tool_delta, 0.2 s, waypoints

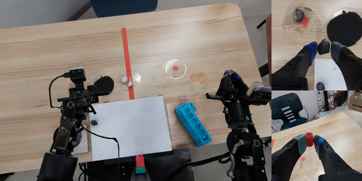R 270 512 181, 3 18 98, 97 23 -7, 10. L -173 680 169, -8 89 46, 99 0 15, 22. Camera 748, 0 97 24, 100 0 0

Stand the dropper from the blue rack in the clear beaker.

R471508511499501503490 L509478515502500497478
